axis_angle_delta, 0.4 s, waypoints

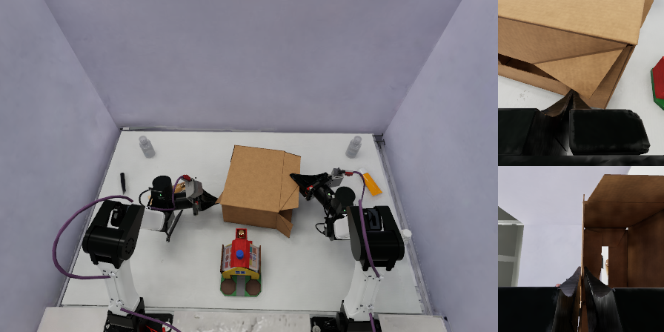R 448 -170 143, 82 57 3, 3 1 -100, 3. L 384 92 77, 23 -97 -9, -97 -22 -5, 0. Camera -86 -35 980, 56 2 -83, 2 -100 -1

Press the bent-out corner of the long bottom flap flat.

right position: -1.6 2.8 -1.6; rotation: -0.05 0.52 0.85 7.5; gripper: 0.0
left position: -0.8 -2.2 -0.2; rotation: 0.44 0.82 -0.37 3.3; gripper: 0.0
